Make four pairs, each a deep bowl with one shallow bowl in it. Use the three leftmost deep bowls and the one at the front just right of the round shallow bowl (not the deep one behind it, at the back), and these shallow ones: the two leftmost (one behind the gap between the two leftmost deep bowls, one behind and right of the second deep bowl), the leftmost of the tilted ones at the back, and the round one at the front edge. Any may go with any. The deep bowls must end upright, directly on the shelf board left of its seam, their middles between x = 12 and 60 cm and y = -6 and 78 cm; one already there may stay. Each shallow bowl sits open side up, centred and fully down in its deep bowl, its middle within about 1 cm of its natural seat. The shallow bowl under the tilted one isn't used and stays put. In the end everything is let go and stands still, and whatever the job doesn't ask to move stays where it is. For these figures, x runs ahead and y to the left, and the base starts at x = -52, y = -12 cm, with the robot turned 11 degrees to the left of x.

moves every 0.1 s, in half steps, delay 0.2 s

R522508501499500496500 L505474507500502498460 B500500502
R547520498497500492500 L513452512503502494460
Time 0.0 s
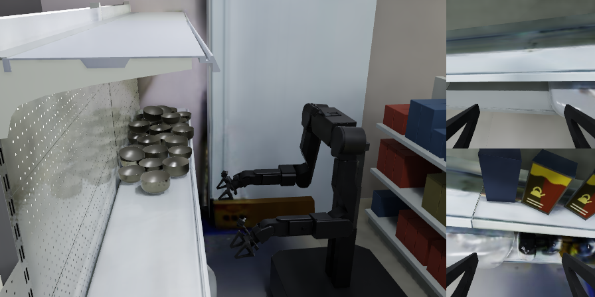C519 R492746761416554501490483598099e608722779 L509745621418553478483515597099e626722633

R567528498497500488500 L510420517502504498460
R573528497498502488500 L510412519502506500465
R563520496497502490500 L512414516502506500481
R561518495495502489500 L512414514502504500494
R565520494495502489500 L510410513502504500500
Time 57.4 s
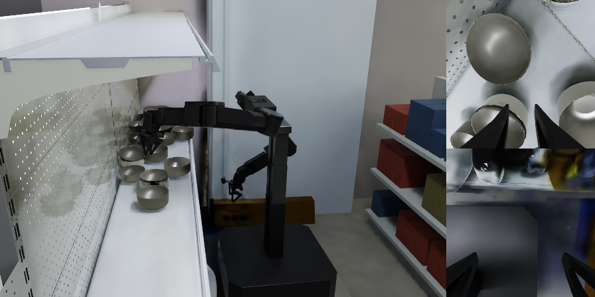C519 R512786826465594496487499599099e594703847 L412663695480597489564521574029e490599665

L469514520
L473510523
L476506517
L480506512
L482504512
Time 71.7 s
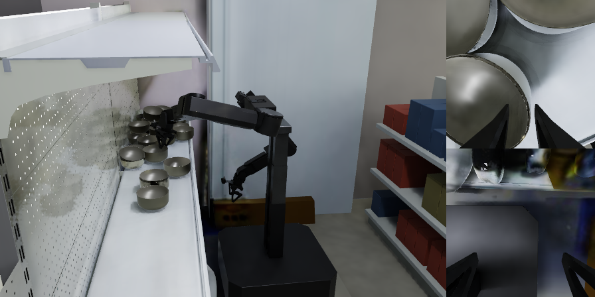C519 R512786826465594496487499599099e594703847 L420680762479598498562515577030e469601704

L503506508508502497500
L501498506
L501494506
L501496506
L501496506
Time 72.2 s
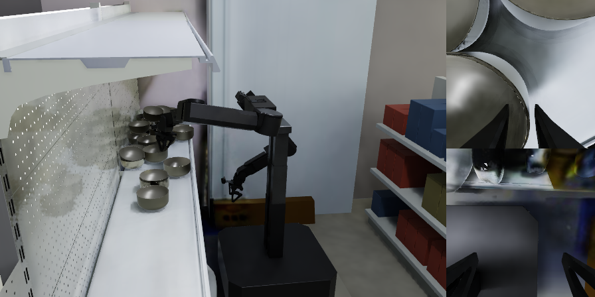C519 R512786826465594496487499599099e594703847 L420683762482598504563508577030e468605700

L501496506
L501498504
hold
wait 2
L502500502500500500470
L502500502500500500470
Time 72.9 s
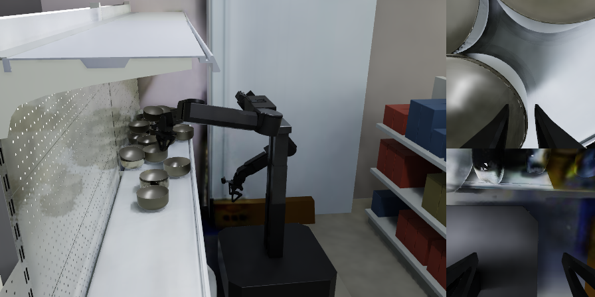C519 R512786826465594496487499599099e594703847 L420683763481598505563508577030e468605700

L502484502500500500484
L502468502500500500493
L500438502500500500493
L496414501500500502493
L486378496501500508493
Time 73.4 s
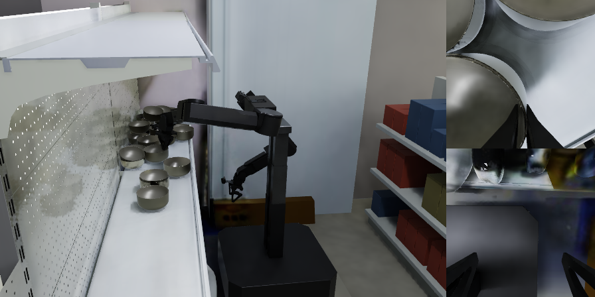C519 R512786826465594496487499599099e594703847 L422682763484599505563506577008e469604700

L483362490503500510493
L480392463501498508493e535450466
L479426439499498508493
L477452431499498506493
L478462423499498506493
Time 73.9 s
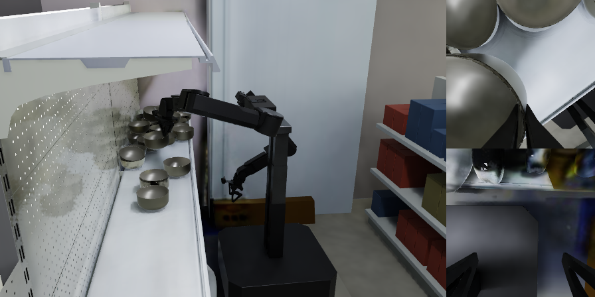C519 R512786826465594496487499599099e594703847 L423662760485599505566506575008e474595696

L476468420497498508493
L477474414495498507493e534476458
L477476412495498507493e535476460
L477472414497498508493
L475472414499496508493
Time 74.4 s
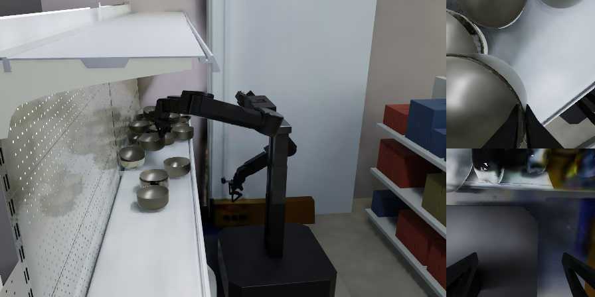C519 R512786826465594496487499599099e594703846 L421660744485599505568506573008e480594684

L473474410497496510493
L475476412497496508493
L476474418497496508493
L476474438497494508493e522482487
L478474449497494506493e517480492
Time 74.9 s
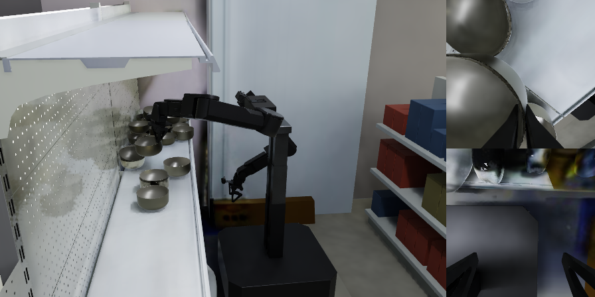C519 R512786826465594496487499599099e594703846 L419660726485599505571507570008e485595674

L482472453497496506493
L481472455499496508493
L481472455497494508493
L481472461497494508493
L482472467497496508493
